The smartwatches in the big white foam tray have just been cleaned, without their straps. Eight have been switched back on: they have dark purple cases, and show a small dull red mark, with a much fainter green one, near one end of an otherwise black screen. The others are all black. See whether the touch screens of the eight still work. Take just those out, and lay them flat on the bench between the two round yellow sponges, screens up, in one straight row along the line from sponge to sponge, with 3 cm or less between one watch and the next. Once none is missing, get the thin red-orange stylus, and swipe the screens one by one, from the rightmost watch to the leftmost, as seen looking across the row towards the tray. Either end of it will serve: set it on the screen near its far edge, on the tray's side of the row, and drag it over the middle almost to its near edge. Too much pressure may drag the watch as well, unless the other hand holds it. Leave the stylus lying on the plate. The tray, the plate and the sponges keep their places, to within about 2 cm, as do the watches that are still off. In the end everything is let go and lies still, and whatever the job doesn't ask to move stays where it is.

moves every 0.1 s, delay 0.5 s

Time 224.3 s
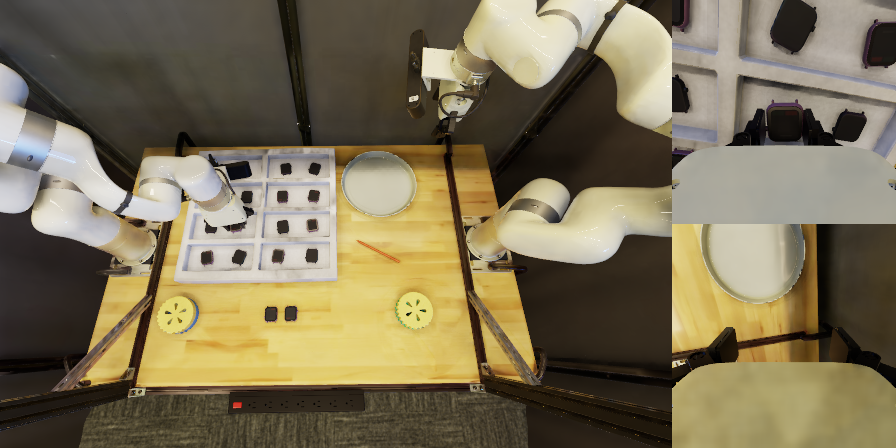C568 R563643377498598517489517402089 L427702329498600499402498481038

hold
L503502495500501500490
L512508479500503500490
L521517457500505500490
L524526439500507500490
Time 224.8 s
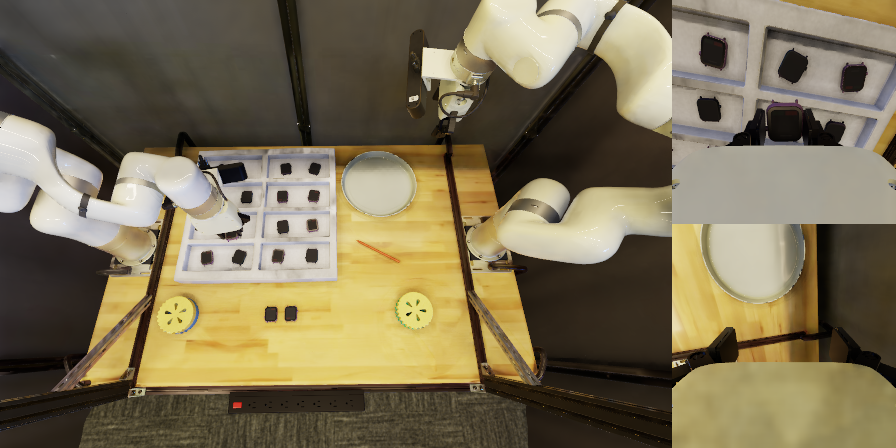C568 R563643377498598517489517402089 L430691319500600499402500482038

L519533427500508501490
L511537421501508502490
L503538425501508501490
L497533439500507501490
L494523463500504501490
L498510485
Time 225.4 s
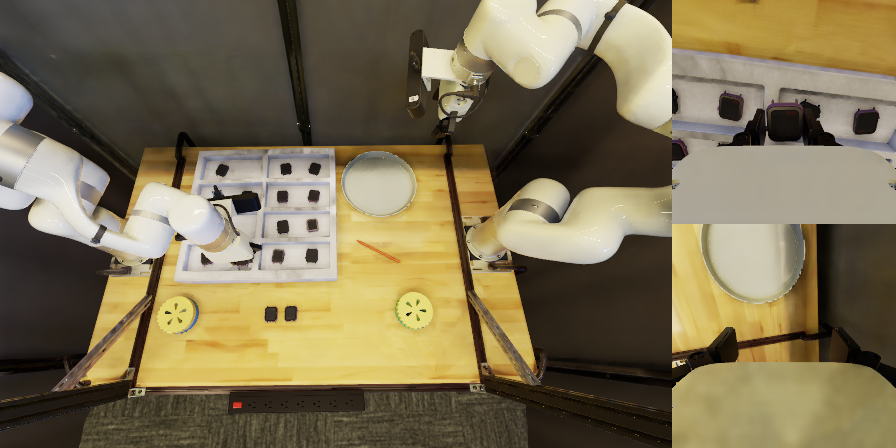C568 R563643377498598517489517402089 L439700294501600498400501490038

L499502497
hold
hold
hold
hold
